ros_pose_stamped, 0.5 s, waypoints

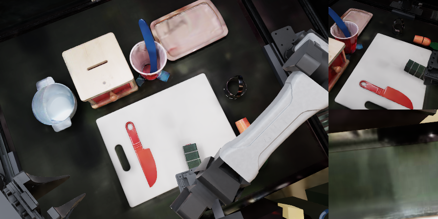R -197 -53 32, -27 4 -96, 11 99 1, 73. L -101 198 242, 28 -80 -53, -92 -38 9, 45. Camera -117 14 735, 17 -8 -98, -40 -92 0
right_pose: {position: {x: -0.1972, y: -0.0529, z: 0.0323}, orientation: {x: -0.052, y: -0.989, z: -0.011, w: 0.135}}
right_gripper: {position: 0.0726}
left_pose: {position: {x: -0.1013, y: 0.1975, z: 0.2417}, orientation: {x: 0.738, y: -0.468, z: 0.381, w: 0.303}}
left_gripper: {position: 0.0446}

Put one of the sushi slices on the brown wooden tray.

right_pose: {position: {x: -0.1965, y: -0.0525, z: 0.0321}, orientation: {x: -0.054, y: -0.990, z: -0.013, w: 0.133}}
left_pose: {position: {x: -0.0898, y: 0.2024, z: 0.2457}, orientation: {x: 0.712, y: -0.490, z: 0.410, w: 0.290}}
left_gripper: {position: 0.0444}
